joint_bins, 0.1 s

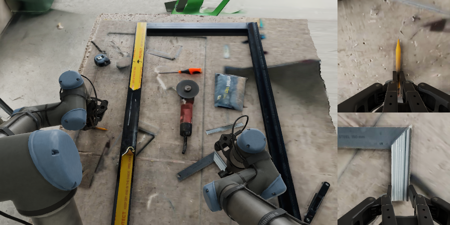R joints -66 -102 -131 -34 90 -13, 450 -246 19, 4 2 -100, 59 -81 1, 32. L joints -75 -122 -100 -48 90 113, 628 329 16, 0 0 -100, -99 15 0, 7. Camera 75 -35 1014, 54 4 -84, 6 -100 0

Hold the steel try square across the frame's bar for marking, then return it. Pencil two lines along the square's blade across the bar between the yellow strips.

128 128 128 128 128 128 0 128 128 128 128 128 128 1
